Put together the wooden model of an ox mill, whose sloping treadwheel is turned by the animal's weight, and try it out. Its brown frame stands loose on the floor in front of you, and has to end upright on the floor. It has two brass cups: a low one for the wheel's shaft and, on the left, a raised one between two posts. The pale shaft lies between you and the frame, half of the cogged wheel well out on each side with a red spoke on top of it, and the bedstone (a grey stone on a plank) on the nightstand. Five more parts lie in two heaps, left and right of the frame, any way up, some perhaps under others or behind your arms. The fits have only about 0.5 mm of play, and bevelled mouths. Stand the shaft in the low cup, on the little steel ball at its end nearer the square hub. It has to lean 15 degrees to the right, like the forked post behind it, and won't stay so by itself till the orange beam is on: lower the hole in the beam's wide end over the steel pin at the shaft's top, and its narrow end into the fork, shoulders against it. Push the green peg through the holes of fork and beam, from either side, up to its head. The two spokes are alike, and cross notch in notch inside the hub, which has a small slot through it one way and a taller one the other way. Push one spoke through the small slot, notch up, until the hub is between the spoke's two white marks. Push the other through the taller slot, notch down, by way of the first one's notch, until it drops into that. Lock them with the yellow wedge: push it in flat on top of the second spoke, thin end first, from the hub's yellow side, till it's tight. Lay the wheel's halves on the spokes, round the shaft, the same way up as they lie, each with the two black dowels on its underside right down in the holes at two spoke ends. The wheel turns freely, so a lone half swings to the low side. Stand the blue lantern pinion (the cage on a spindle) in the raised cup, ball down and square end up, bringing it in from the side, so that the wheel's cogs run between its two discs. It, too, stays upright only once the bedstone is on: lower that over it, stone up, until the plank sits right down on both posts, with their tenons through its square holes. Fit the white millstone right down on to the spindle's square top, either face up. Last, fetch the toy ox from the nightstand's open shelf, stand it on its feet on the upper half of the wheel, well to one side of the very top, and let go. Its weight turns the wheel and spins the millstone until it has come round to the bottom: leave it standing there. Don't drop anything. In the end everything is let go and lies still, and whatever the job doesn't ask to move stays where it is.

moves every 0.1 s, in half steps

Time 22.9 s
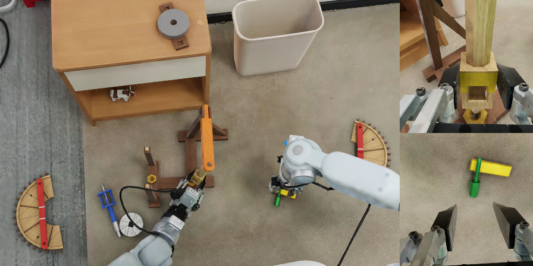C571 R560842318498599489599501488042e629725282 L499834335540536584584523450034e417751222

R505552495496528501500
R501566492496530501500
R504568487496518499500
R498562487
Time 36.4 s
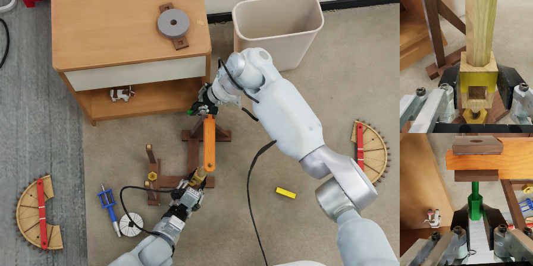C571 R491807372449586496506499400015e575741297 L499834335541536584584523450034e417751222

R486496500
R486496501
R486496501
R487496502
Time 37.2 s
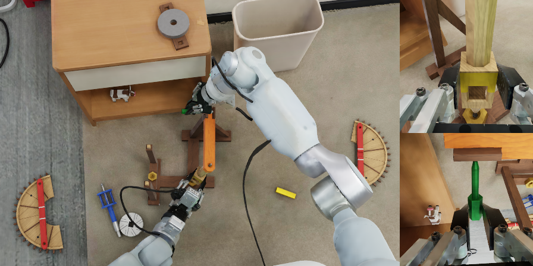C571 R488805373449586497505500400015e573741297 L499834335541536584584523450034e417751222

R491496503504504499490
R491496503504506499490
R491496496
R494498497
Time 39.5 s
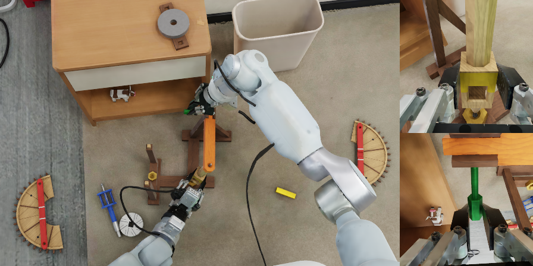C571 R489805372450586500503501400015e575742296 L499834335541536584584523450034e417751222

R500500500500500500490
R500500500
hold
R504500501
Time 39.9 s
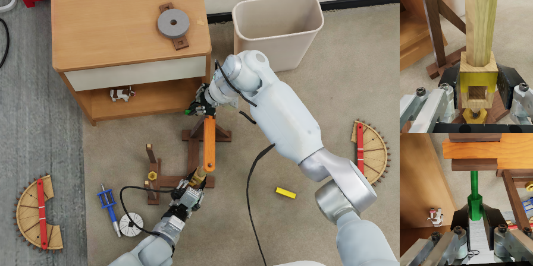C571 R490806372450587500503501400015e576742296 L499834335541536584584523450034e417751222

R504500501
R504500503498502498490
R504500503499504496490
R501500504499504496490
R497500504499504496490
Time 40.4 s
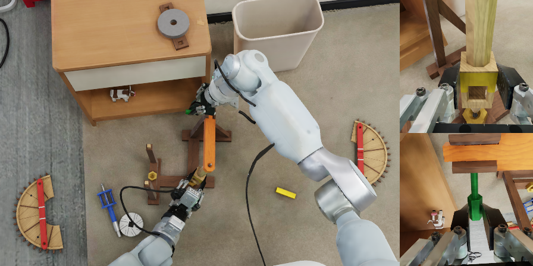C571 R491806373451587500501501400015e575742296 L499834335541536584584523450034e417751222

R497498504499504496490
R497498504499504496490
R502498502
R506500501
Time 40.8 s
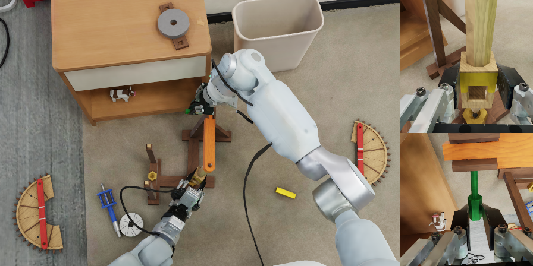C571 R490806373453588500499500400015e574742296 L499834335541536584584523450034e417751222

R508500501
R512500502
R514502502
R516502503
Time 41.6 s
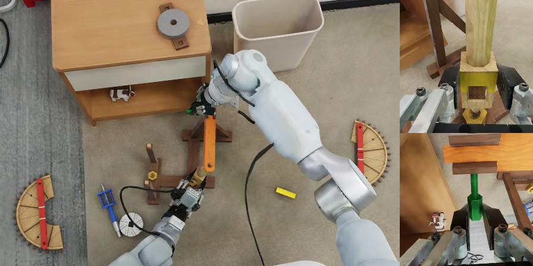C571 R491806373453588500500500400015e575742296 L499834335541536584584523450034e417751222

R500500500
R500498502500504498490
R500498502501506496490
R498496502
R500496502
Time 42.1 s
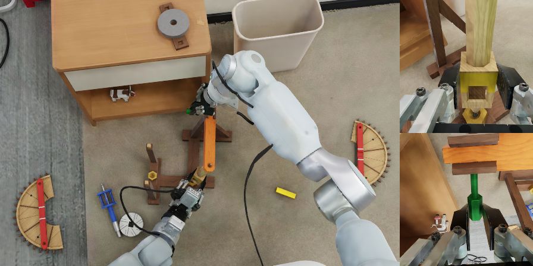C571 R491806373454589502497500400015e575742296 L499834335541536584584523450034e417751222

R504498501
R508498501
R510500500
R500500500
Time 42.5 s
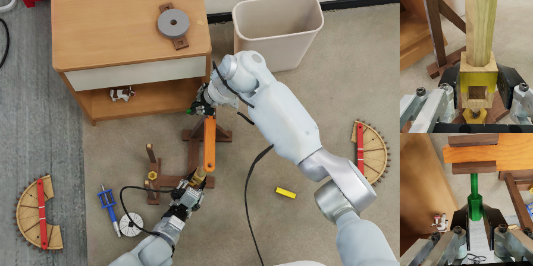C571 R491806373454589502498501400015e575742296 L499834335541536584584523450034e417751222

hold
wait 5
R500498500
R498498500500500498490
R498496500501500496490
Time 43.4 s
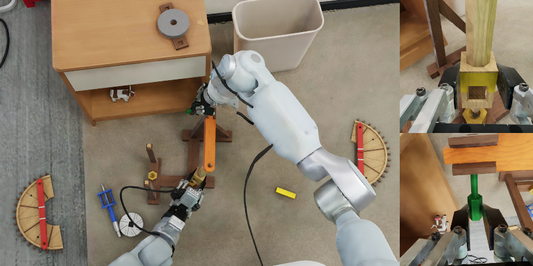C571 R491806373455589502497501400015e575742296 L499834335541536584584523450034e417751222

R496494499
R500496500
R504496501
R506498501
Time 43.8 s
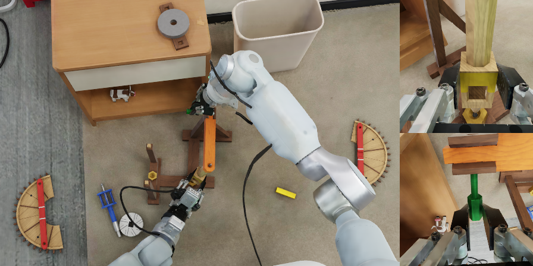C571 R491806373456590502497501400015e575742296 L499834335541536584584523450034e417751222

R510498500
R512498500
R514500500
R514500500
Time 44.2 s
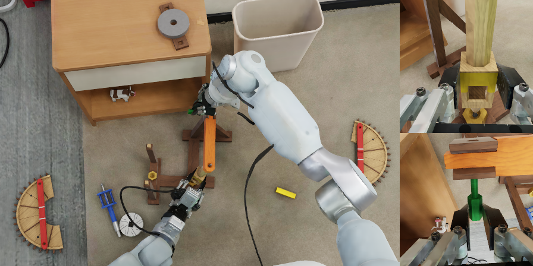C571 R493807373456590502498501400015e576742296 L499834335541536584584523450034e417751222

R514500500
R514500500
R514500500
R516502501
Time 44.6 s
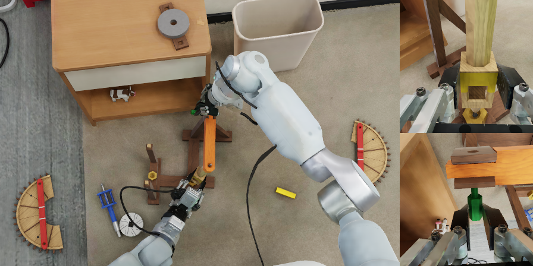C571 R495807373456590502498501400015e577742295 L499834335541536584584523450034e417751222

R516502501
R516502501
R514500500
R512500500
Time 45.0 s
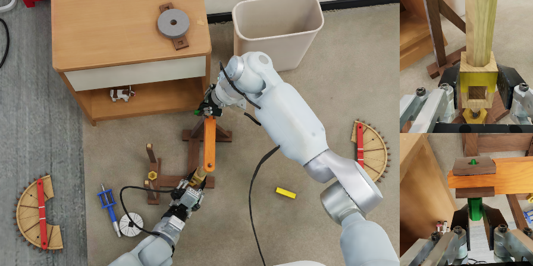C571 R497808373456590502498501400015e579742295 L499834335541536584584523450034e417751222

R512500500
R512500500
R512500500
R510500500
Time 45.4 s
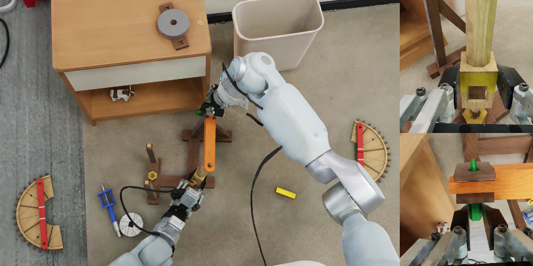C571 R499808373456590502498501400015e580743294 L499834335541536584584523450034e417751222

R510500500
R500500500
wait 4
R502500500
hold
R504500501
R506500499
R508502499
R510502500
R510502500
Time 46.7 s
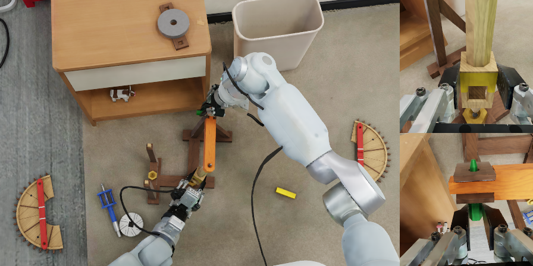C571 R499808373456590502498501400015e580743294 L499834335541536584584523450034e417751222

R500500500
hold
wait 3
R500500500500500500514
R500500500500500500514
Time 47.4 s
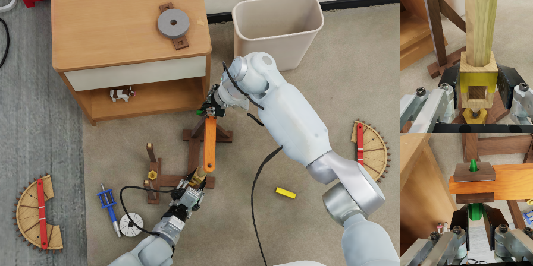C571 R499808373456590502497501400016e580743294 L499834335541536584584523450034e417751222

R500500500500500500511
hold
hold
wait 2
R504496499
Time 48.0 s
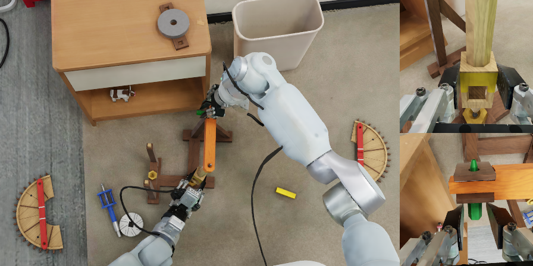C571 R499808373456590502497501400027e580743294 L499834335541536584584523450034e417751222

R506490499
R514474500
R520462502
R528446503504496501500
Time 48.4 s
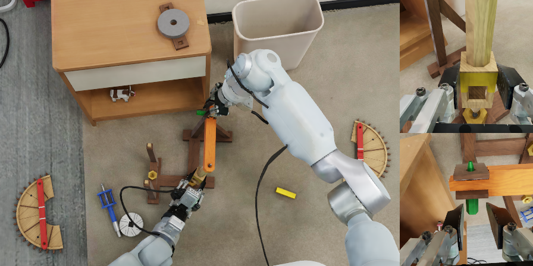C571 R501804372456590501497500400027e582742295 L499834335541536584584523450034e417751222

R535438500504492499500
R545450498511480496516
R550466495518468493516
R555496485522456488511
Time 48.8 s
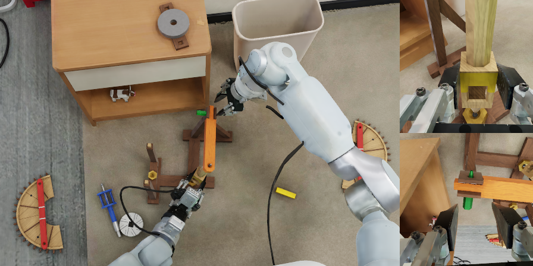C571 R510795371458591501512506401040e591739295 L499834335541536584584523450034e417751222

R558512484527446484500
R559522478526442482500
R559524476526442482500
R557524478527442484500
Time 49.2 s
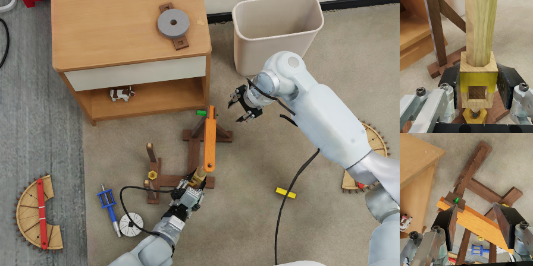C571 R523799367469595505557522421042e603736293 L499834335541536584584523450034e417751222

R557526476527442484500e570472484
R557526474526442482500e572466484
R559524474526442482500
R555520477527440484500
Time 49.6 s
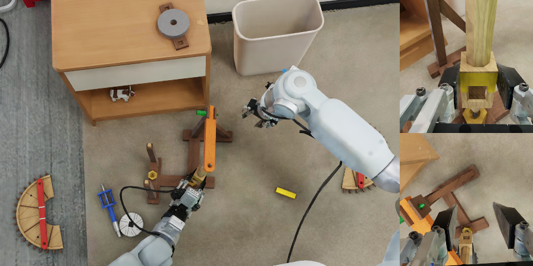C571 R535803364477596513586526457042e616730289 L499834335541536584584523450034e417751222

R557524474526440482500
R556526471526442482500
R554524471525442484500e566452471
R557526467523442484500e566442473
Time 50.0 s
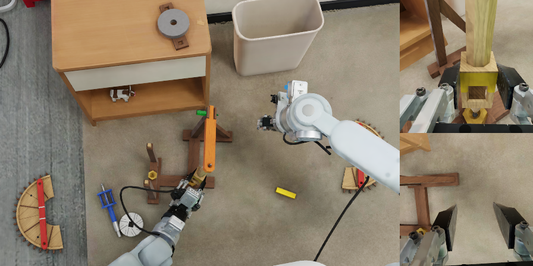C571 R545808361481595523598521497042e628724283 L499834335541536584584523450034e417751222

R558524470524440482500
R554524469523440484500
R555526467523442484500
R559528464522442481500e545436475
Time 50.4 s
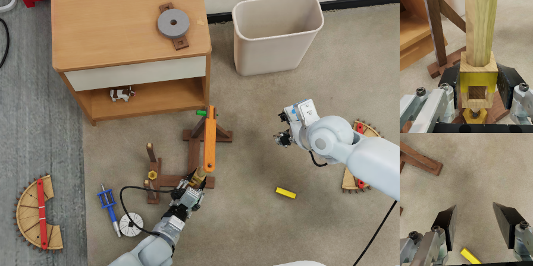C571 R558813356480592535588501547042e640713276 L499834335541536584584523450034e417751222

R557528463520442481500e540434483
R558526470514442478500
R558526470508442475500
R561524476505444470500
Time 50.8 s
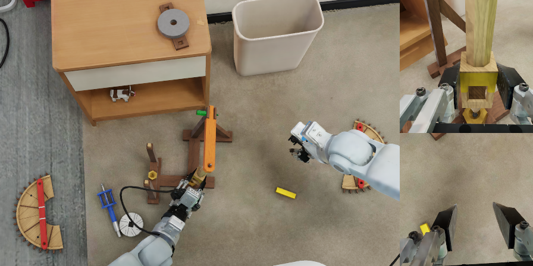C571 R569818351480591535558482579042e645703274 L499834335541536584584523450034e417751222

R567524479504446466500
R563524479502446466500
R563524479502446466500
R563524479502446466500
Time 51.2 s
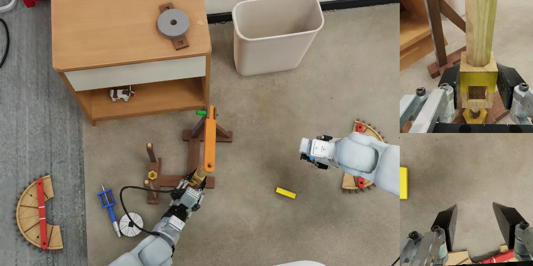C571 R580822347488594532520471593042e646699275 L499834335541536584584523450034e417751222

R563524477502446466500
R563522477502446466500
R563524477502446466500
R561524478502446468500
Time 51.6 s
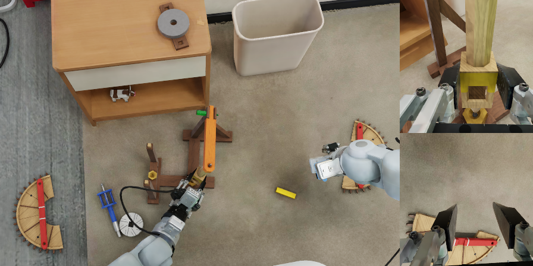C571 R594828342500595532467469589042e646695276 L499834335541536584584523450034e417751222

R561524476502446468500
R565524475502446466500
R564524473502446466500
R561524474502446466500
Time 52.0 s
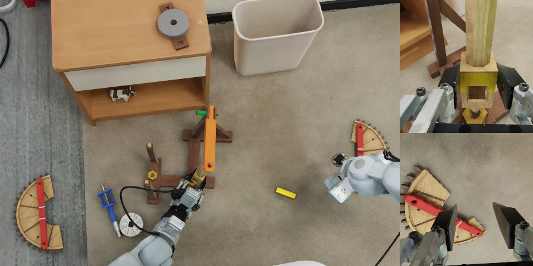C571 R606832339509592537427481566042e646693276 L499834335541536584584523450034e417751222

R563524475502446466500
R563526475502446466500
R566526473500446465500
R559522474502452468500
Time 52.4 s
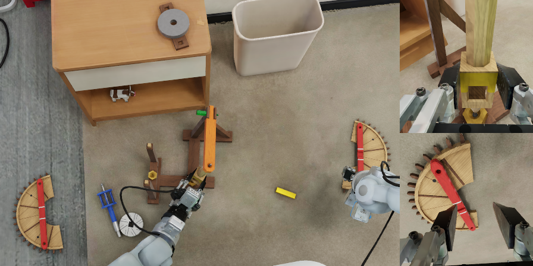C571 R618837335514588545405501530042e646693276 L499834335541536584584523450034e417751222

R555520477501456472500e506506487
R540516481500468480500e506508487
R533512484500482486500
R516506493501492494500
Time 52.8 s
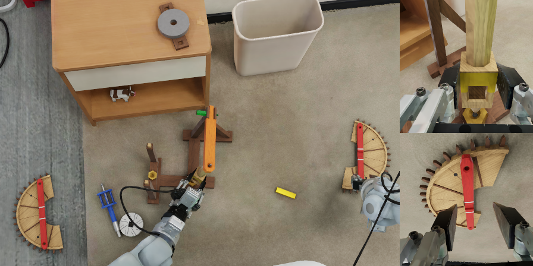C571 R625839333516586549401513509042e647694275 L499834335541536584584523450034e417751222

R510504492
R503502496
hold
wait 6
R505510509498500500500
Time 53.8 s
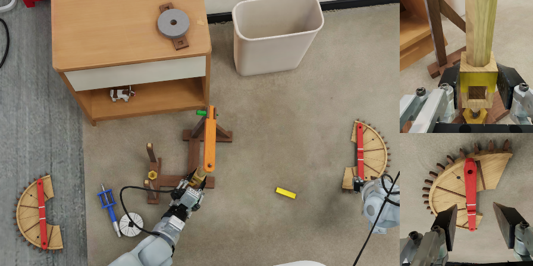C571 R625840332516586549401514509042e647694274 L499834335541536584584523450034e417751222

R509522516496502499500
R511540530496502499500
R512554537496502499500
R514552533
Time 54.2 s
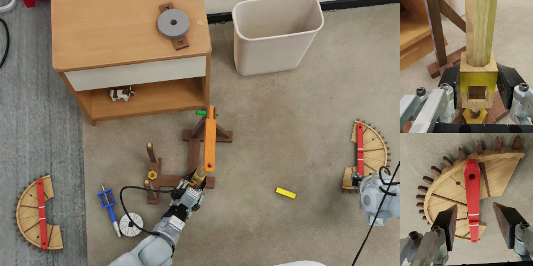C571 R628848337517587545401514510042e643699280 L499834335541536584584523450034e417751222

R513546529
R511534520
R505522515
R503512509
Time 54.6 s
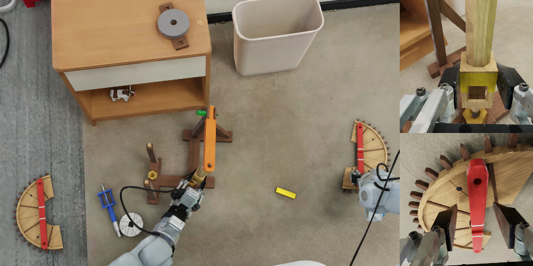C571 R630855340518587545402515510042e639704283 L499834335541536584584523450034e417751222

R499506506
R497502504
R495502503
R493502503500498500460
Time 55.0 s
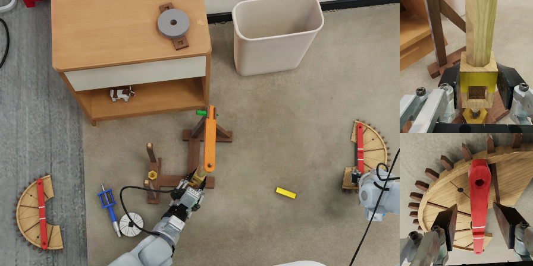C571 R630855341518587545402515510036e639705284 L499834335541536584584523450034e417751222

R495500503500498500460
R498500502500500500469
R498500502500500500483
R498500502500500500482
R500500500500500500482
R500490500
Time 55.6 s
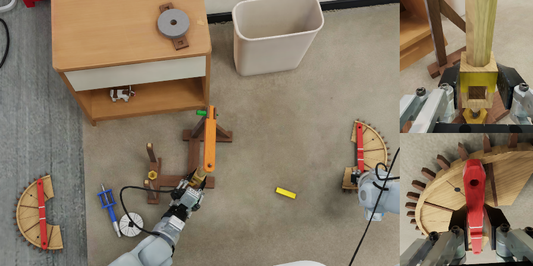C571 R629855341518587545402515510018e638705284 L499834335541536584584523450034e417751222

R500482500
R500454500
R500430500
R498428502
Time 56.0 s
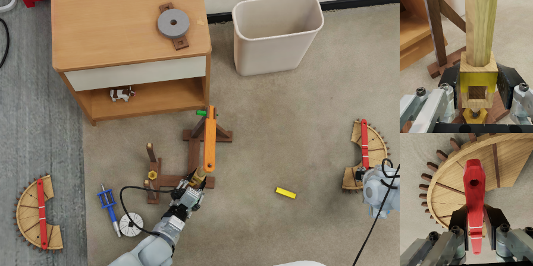C571 R631847341518587545402515510018e642699281 L499834335541536584584523450034e417751222

R492436501e532464459
R492464499e519482471
R494488499
R495500495
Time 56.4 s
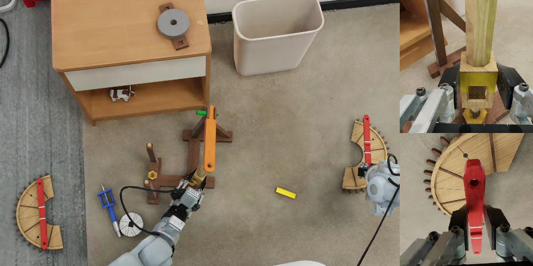C571 R630839342518587546402515510018e646694276 L499834335541536584584523450034e417751222

R499500496
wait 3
R485502493500494502490
R470506489501488504490
R438512473503478509490
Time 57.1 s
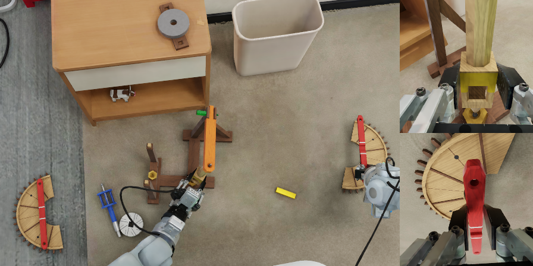C571 R625839341513587548401512504018e646694275 L499834335541536584584523450034e417751222

R414516460502470511490
R391518450501462514490
R377520450501458514490
R374522445501458514490
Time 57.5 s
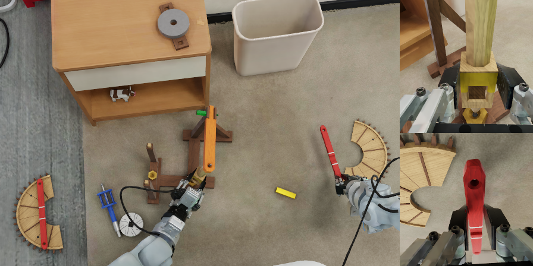C571 R603842333491586551403504476018e645697276 L499834335541536584584523450034e417751222

R371522447501458516490e489530504
R378522446501458514490e489534504
R379520450503458515490
R375518451503458517490
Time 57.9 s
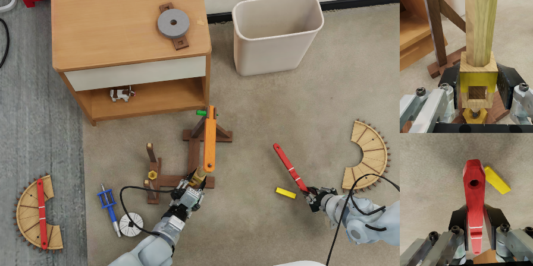C571 R579845324469583547413495450018e643702278 L499834335541536584584523450034e417751222

R383520451503458515490
R383522451503458515490
R383522451503458515490
R394520457502460513490e466544518
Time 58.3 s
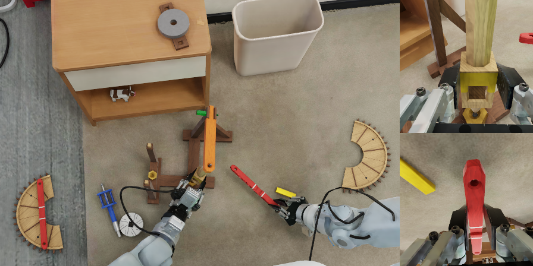C571 R551849312444576534437488423018e635711285 L499834335541536584584523450034e417751222

R405518461502464511490e467542512
R435514478503478507490
R454508486503484505490
R481504495502492502490
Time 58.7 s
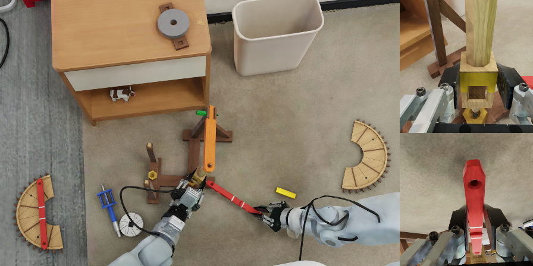C571 R539851308436572526451487414018e630716287 L499834335541536584584523450034e417751222

R494504497
hold
hold
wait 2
R495498503
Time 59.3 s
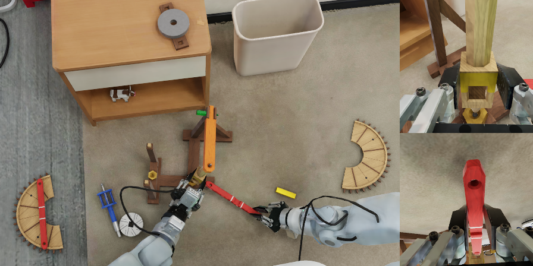C571 R538851308435572525451487414018e630717287 L499834335541536584584523450034e417751222

R491496506
R488494510
R486492510
R486492510
